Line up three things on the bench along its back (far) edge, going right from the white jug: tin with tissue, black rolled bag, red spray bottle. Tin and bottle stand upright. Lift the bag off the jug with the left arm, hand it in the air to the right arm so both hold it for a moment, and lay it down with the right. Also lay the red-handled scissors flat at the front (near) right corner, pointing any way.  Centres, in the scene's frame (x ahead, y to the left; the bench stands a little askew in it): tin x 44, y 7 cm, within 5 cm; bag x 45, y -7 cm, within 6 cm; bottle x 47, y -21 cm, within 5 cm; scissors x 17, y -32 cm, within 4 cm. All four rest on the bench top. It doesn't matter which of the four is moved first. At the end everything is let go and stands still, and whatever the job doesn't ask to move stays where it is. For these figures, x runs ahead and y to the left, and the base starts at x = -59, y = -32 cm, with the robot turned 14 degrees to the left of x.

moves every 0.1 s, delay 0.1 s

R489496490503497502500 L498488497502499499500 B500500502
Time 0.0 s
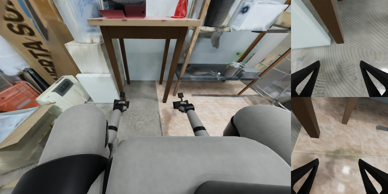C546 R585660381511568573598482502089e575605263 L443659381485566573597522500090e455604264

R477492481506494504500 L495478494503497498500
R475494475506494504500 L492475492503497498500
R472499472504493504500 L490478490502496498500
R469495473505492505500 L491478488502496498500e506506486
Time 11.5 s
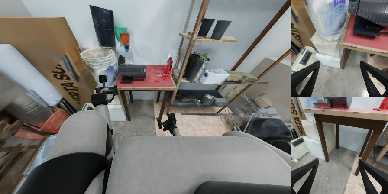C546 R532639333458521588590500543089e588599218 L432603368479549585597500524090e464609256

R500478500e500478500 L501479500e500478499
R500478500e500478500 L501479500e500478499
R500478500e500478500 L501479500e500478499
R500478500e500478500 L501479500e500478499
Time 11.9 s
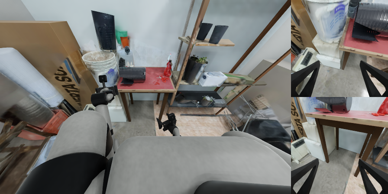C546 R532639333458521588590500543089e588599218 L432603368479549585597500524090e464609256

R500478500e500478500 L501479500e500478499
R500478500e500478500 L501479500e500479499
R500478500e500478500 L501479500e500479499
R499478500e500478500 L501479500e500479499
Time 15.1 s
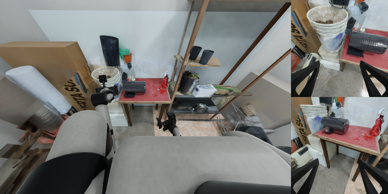C546 R532638333457521588590500543089e588599218 L432603368479549585597500524090e464609257

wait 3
B505501499
B510501498
B515501498
B518501498
B519502497
B519502497
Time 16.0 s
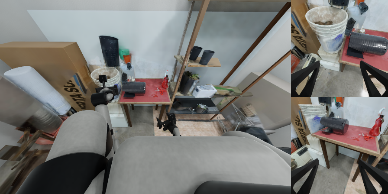C546 R532638333458521588590500543089e588599218 L432603368479549585597500524090e464609256

B519502497
B519502497
B519502497
B519502497
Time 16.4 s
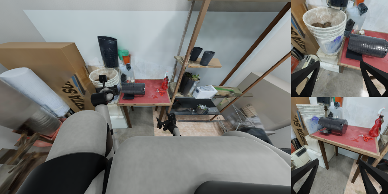C546 R532638333458521588590500543089e588599218 L432603368479549585597500524090e464609256

B519502497
B519502497
B519502497
B519502497
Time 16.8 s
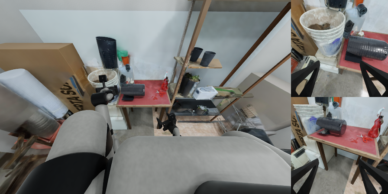C546 R532638333458521588590500543089e588599218 L432603368479549585597500524090e464609256

B520502497
B520502497
B520502497
B519502497
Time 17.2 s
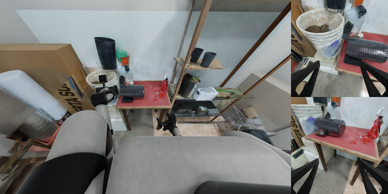C546 R532638333458521588590500543089e588599218 L432603368479549585597500524090e464609256

B519502497
B519502497
B519503497
B519503497
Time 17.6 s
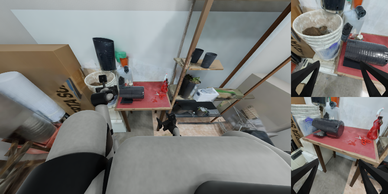C546 R532638333458521588590500543089e588599218 L432603368479549585597500524090e464609256

B519503497
B519502497
B519502497
B519502497
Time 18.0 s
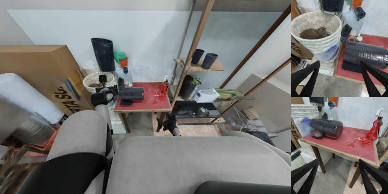C546 R532638333458521588590500543089e588599218 L432603368479549585597500524090e464609256

B519502497
B519502497
B519502497
B519502497
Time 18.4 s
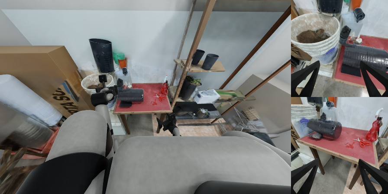C546 R532638333458521588590500543089e588599218 L432603368479549585597500524090e464609256

B519502497
B519502497
B519502497
B519502497
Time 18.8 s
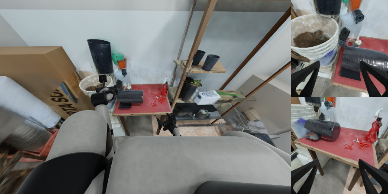C546 R532638333458521588590500543089e588599218 L432603368479549585597500524090e464609256

B520502497
B520502497
B520502497
B519502497
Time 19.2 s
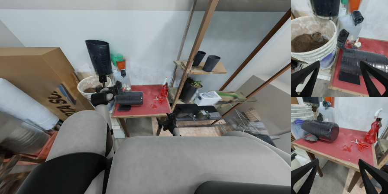C546 R532638333458521588590500543089e588599218 L432603368479549585597500524090e464609256

B519502497
B519502497
B519502497
B519502497
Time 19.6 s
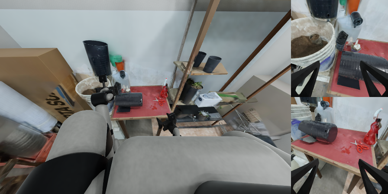C546 R532638333458521588590500543089e588599218 L432603368479549585597500524090e464609256

B519502497
B519502497
B519503497
B519503497
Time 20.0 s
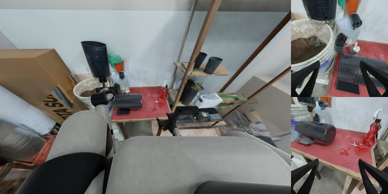C546 R532638333458521588590500543089e588599218 L432603368479549585597500524090e464609256

B519502497
B519502497
B519502497
B519502497
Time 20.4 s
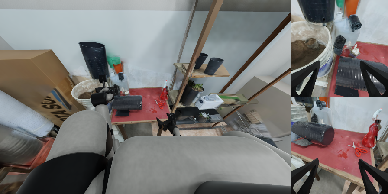C546 R532638333458521588590500543089e588599218 L432603368479549585597500524090e464609256

B519502497
B519502497
B519502497
B519502497
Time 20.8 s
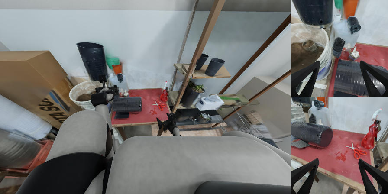C546 R532638333458521588590500543089e588599218 L432603368479549585597500524090e464609256

B519502497
B519501497
B519501497
B519501497
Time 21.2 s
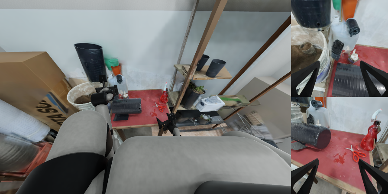C546 R532638333458521588590500543089e588599218 L432603368479549585597500524090e464609256

B520501497
B520501497
B520501497
B519501497
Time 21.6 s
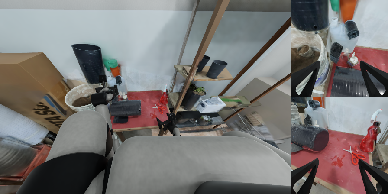C546 R532638333458521588590500543089e588599218 L432603368479549585597500524090e464609256

B519501497
B519501497
B519500497
B519500497
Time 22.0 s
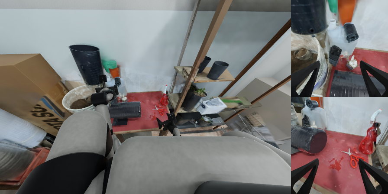C546 R532638333458521588590500543089e588599218 L432603368479549585597500524090e464609256

B519500497
B519500497
B520501497
B520501497
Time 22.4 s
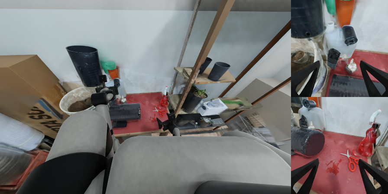C546 R532638333458521588590500543089e588599218 L432603368479549585597500524090e464609256

B520501497
B519500497
B519500497
B519500498
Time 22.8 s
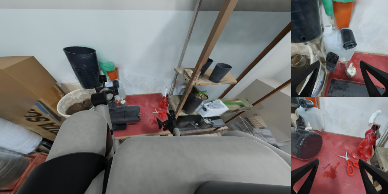C546 R532638333458521588590500543089e588599218 L432603368479549585597500524090e464609256

B519500497
B519500497
B519500497
B519500497
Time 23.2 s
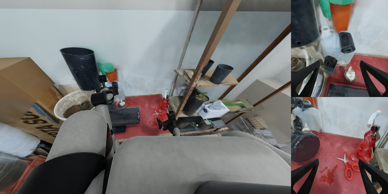C546 R532638333458521588590500543089e588599218 L432603368479549585597500524090e464609256

B520501497
B520501497
B520501497
B519500497
